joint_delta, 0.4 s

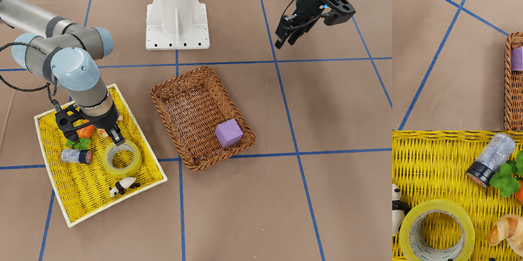R joints 44 -52 90 -92 118 117, 547 -197 108, 0 0 -100, -87 -49 0, 45. L joints -39 -88 -135 -101 -116 -94, 335 322 238, 10 -21 -97, 42 -87 24, 56. Camera 872 2 803, -42 5 -90, 7 100 3

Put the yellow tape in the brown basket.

R503488465544502498501 L500500500500500500499
